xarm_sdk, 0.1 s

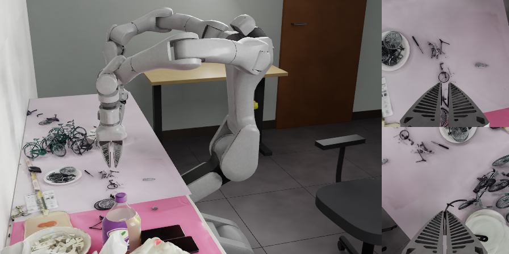R 224 -249 130, 2 10 -99, 78 -63 -5, 3. L 266 101 103, 0 -14 -99, -99 11 -1, 15. Base. Camera 326 1678 816, -21 -92 -34, -97 22 0
right.set_servo_cartesian([223.6, -249.2, 130.4, -177.2, -5.5, 50.7])
right.set_gripper_position(19)
left.set_servo_cartesian([266.2, 100.8, 103.3, -179.3, -8.1, -96.3])
left.set_gripper_position(107)
base.move(0.0, 0.0, 0.0)

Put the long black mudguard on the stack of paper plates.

right.set_servo_cartesian([224.8, -274.4, 133.4, -176.9, -6.1, 43.4])
right.set_gripper_position(0)
left.set_servo_cartesian([281.2, 78.3, 100.6, -179.6, -9.4, -91.5])
left.set_gripper_position(104)
